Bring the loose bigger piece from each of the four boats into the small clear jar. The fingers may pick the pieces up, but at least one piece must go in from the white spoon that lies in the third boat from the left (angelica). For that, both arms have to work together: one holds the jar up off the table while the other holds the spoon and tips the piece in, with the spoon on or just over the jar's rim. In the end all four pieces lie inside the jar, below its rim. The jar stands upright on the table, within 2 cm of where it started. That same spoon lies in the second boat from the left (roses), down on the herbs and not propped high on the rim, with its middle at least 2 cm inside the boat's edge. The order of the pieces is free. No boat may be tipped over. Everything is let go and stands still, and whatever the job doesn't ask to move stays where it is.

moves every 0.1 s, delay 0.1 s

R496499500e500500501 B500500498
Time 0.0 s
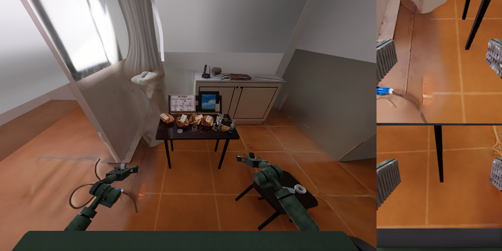C539 R604691389500568573600504497087e610642251 L396702377501567574600501498087e390645236 E500539

R485496501499500503500e498499504
R470493502498500507500e496498509
R456489502497501510500e495497514
R444486499495501511500e493495517
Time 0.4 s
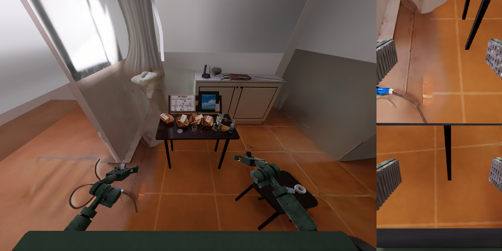C539 R595689390495570571599511496086e609641254 L396702377501567574600501498086e390645236 E500539

R434483496494500512500e491494521
R427480491493500513500e490493523
R424478484491500512500e489491525
R422477476490500510500e487489527
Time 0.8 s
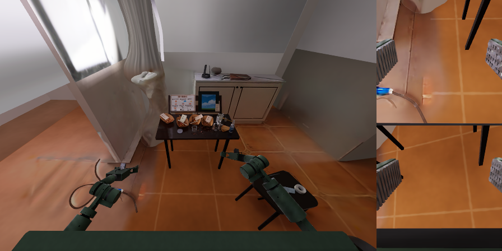C539 R567682386483575564596528492086e606639262 L396702377501567574600501498086e390645236 E500539

R424478469489500509500e486487527
R430480462488500506500e485485528
R439481456488500503500e485483528
R448483452488501500500e484482527
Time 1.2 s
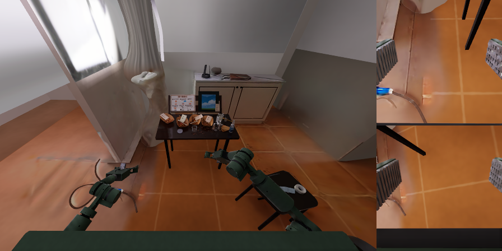C539 R536674371474583549592537485086e600633274 L396702377501567574600501498086e390645236 E500539

R460487450489502496500e484481526
R473489450491502493500e484480524
R485491453493503491500e485481521
R494492458495504490500e485481519
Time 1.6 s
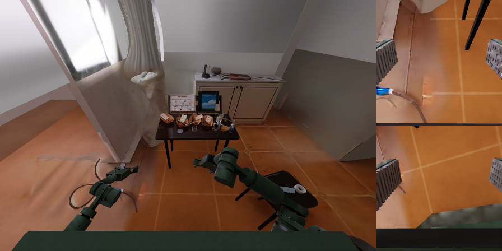C539 R521670349483592536593527475086e593625284 L396702377501567574600501498086e390645236 E500539

R503492463497505489500e486481517
R509493469499505488500e488482515
R513493476501504488500e489484513
R514493482502504490500e491486510
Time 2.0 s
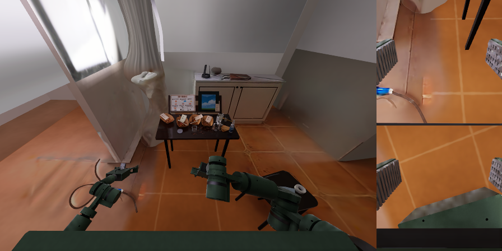C539 R523667333502595532594510467086e588618291 L396702377501567574600501498086e390645236 E500539

R513494487502503492500e493489507
R510495492502502494500e494492505
R506497496501501496500e496495503
R502499499e498498501
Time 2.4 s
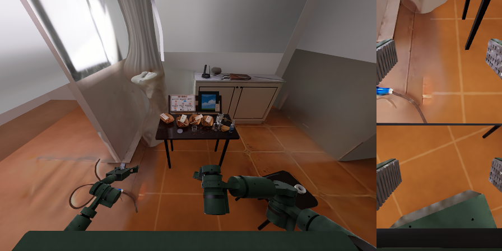C539 R529665328513593534593500463086e585613294 L396702377501567574600501498086e390645236 E500539

hold
hold
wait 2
L503499501e500500502
L512497503498500498500e502500507
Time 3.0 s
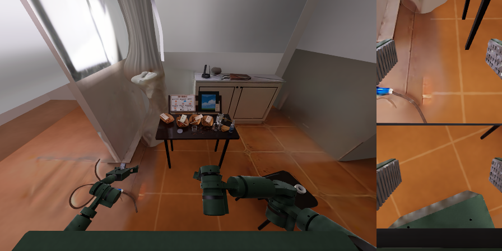C539 R529664328514593534593500463086e584613294 L397702377501567574600501498086e390645237 E500539

L525494505496501496500e504500515
L537488507495502495500e505499521
L546484506494503494500e506498527
L554480505493504494500e508497531
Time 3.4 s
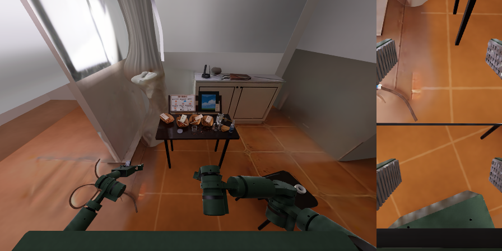C539 R529665328514593534593500463086e584613294 L409699378506572569600495497086e391645244 E500539

L558476501492505495500e509494536
L559471496491506496500e510492538
L558468491490507498500e511490540
L553466486491508500500e511487540
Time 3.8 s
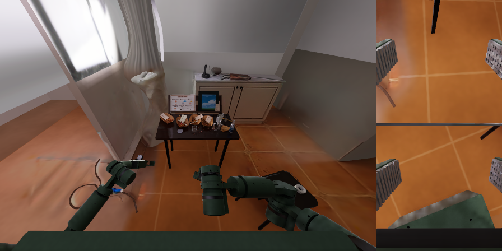C539 R529665328514593534593500463086e584613294 L433689376516581557599487490086e395642258 E500539

L546465481492509502500e510486537
L538466478492509504500e510484535
L529468478493508506500e510483533
L520470478495507507500e509483529
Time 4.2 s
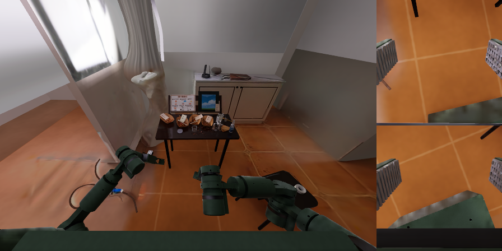C539 R526663330514593534593500463086e582612296 L448675369518588543597490479086e397635276 E500539

L513474480496506507500e508485524
L508479484497505507500e507486519
L504484489498504505500e505490514
L502490494499502503500e502494508
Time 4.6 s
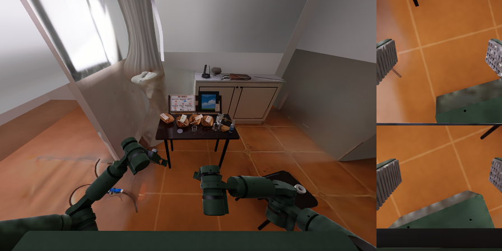C539 R526663330514593534593500463086e582612296 L453665360512592536596499472086e400629286 E500539

L501496498e501498503
hold
hold
hold
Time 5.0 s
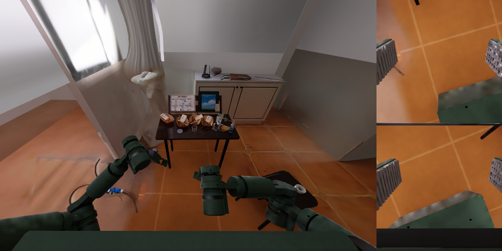C539 R526663330514593534593500463086e582612297 L454663359511593536596500471086e401627288 E500539

hold
B504498501
B509496502
B513495503
B517493504
B518492504
B518492504
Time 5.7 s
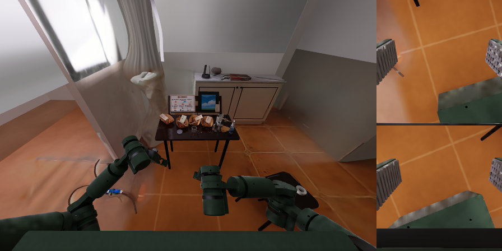C539 R532662331514593534593500464086e588611298 L459662359510593536596500472086e408626286 E500539

B518492505
B518492505
B518492505
B518492505
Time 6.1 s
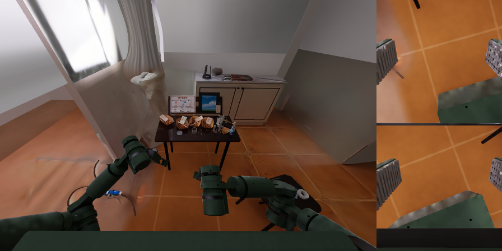C539 R529663330514593534593500463086e585612297 L457663359511593536596500471086e405627287 E500539

B518492505
B518491505
B518491505
B518491505
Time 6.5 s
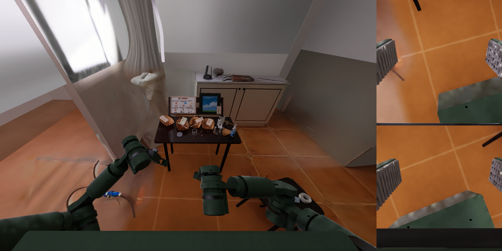C539 R529666328514593534593500464086e585615295 L456666356510593536596500472086e404631283 E500539

B518492505
B518492505
B518492505
B518492505
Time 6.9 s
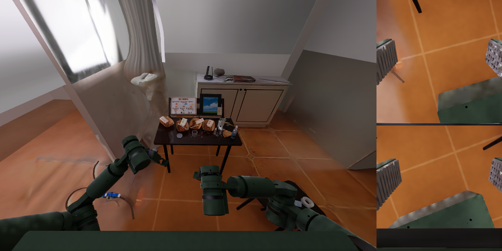C539 R529664329514593534593500462086e585612295 L457664358511593536596500471086e404628286 E500539

B518492505
B518492504
B517492505
B517492505
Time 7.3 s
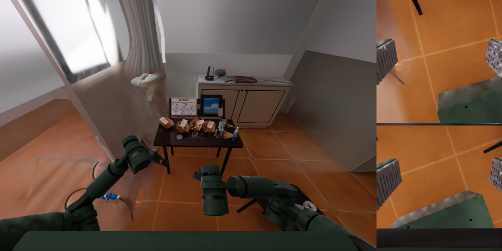C539 R529660330514593534593500464086e585609296 L456660358510593536596500472086e405624285 E500539

B517492505
B518492505
B518491505
B518491505
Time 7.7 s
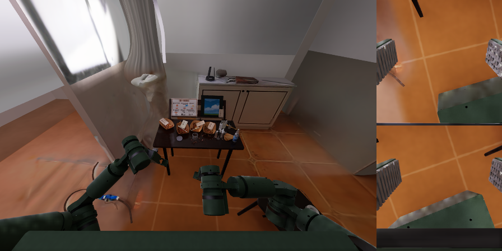C539 R531662330514593534593500463086e586610297 L458662359511593536596500471086e406626287 E500539

B518491505
B518492505
B518492505
B518492505
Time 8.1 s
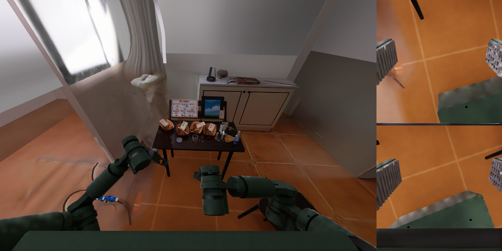C539 R530666330514593534593500463086e585614297 L457666359510593536596500472086e405630286 E500539

B518492505
B518492505
B518492505
B518492505
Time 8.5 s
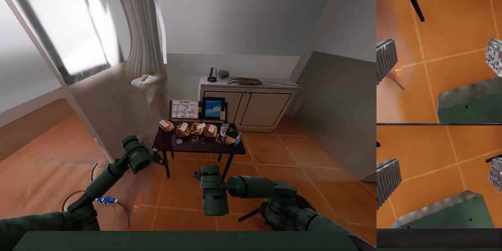C539 R530664331514593534593500463086e586612297 L457664360511593536596500471086e405628288 E500539

B518492505
B518491505
B518491505
B518491505
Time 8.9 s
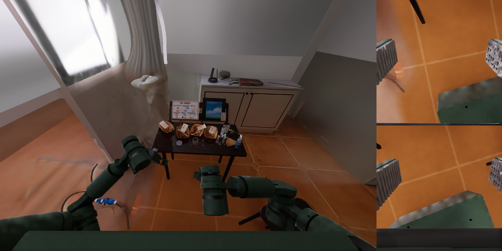C539 R529665330514593534593500463086e585614297 L456665359511593536596500471086e404629286 E500539

B518492505
B518492504
B517492505
B517492505
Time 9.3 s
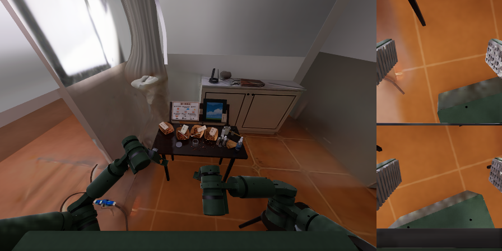C539 R533665330514593534593500463086e588614297 L460665359511593536596500471086e408629287 E500539

B517492505
B518492505
B518492505
B518492505
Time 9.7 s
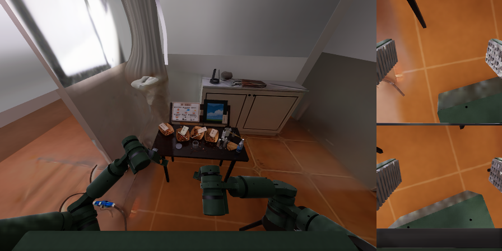C539 R530664330514593534593500464086e586612297 L457664358510593536596500472086e405628285 E500539

B518491505
B518491505
B518491505
B518492505
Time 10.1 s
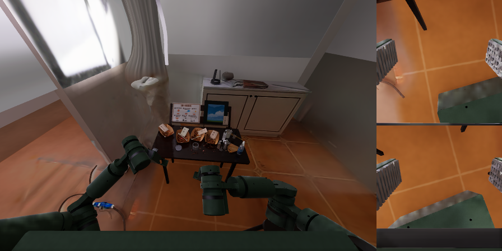C539 R530665327514593534593500463086e586613293 L457665356511593536596500471086e405629284 E500539

B518492505
B518492505
B518492505
B518492504
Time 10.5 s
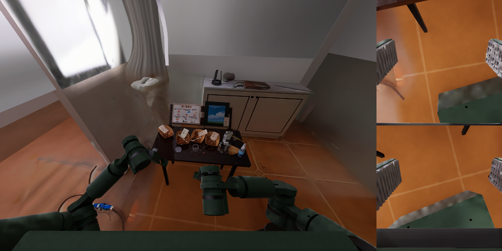C539 R533664327514593534593500464086e589613294 L460664356510593536596500472086e409628283 E500539

B518492504
B517492505
B517491505
B517491505
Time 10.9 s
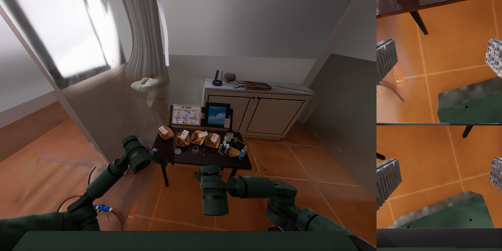C539 R530663329514593534593500463086e586611296 L458663358511593536596500471086e405627286 E500539

B518491505
B518492505
B518492505
B518492505
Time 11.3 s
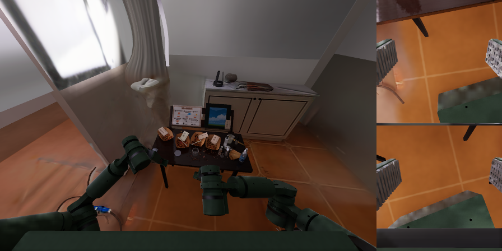C539 R530665331513593535594500465086e587613299 L457665359510593536596500473086e406629285 E500539

B518492505
B518492505
B518492505
B518491505
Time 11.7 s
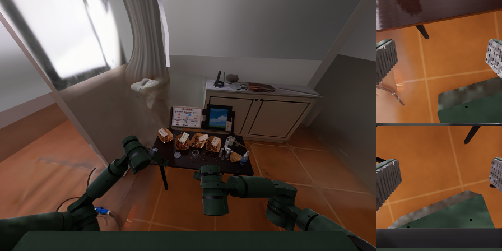C539 R533663329514593534593500463086e589612296 L460663358511593536596500472086e408628286 E500539

B518491505
B518491505
B518492505
B517492505
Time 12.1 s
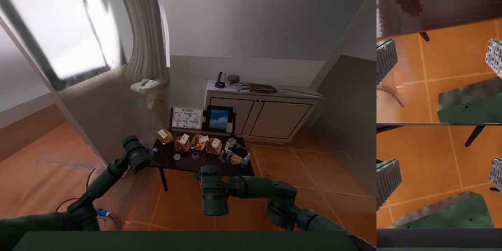C539 R530663330514593534593500464086e586612297 L457663358510593536596500472086e406627285 E500539

B517492505
B517492505
B518492505
B518492505
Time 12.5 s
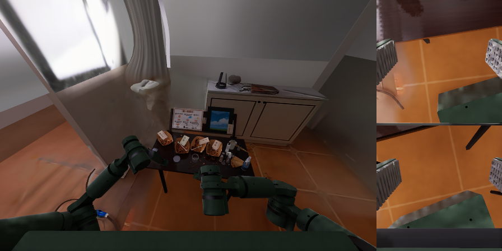C538 R532660335514593534593500463086e587609302 L459660364511593536596500471086e407624292 E500539

B518491505
B518491505
B518491505
B518492505
